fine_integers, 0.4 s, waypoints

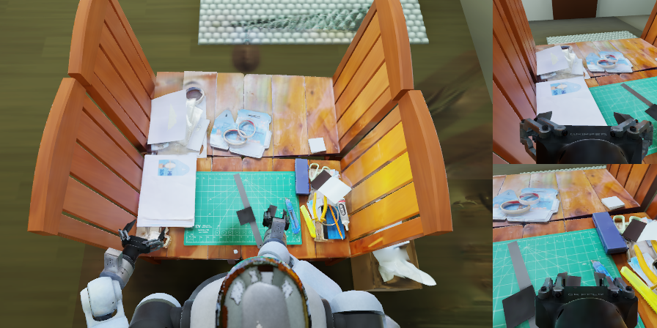R 378 -100 60, 70 -12 -71, -19 -98 -1, 47. L 295 333 204, 78 -22 -59, -27 -96 1, 103. Camera 40 24 1360, 37 -1 -93, -1 -100 0
37790,-10027,6046,28354,-2776,11749,4711,29483,33337,20377,26616,-3528,13569,10340

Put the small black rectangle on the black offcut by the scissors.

37574,-8699,2418,27976,-4389,10734,4634,29484,33337,20377,26616,-3528,13569,10340
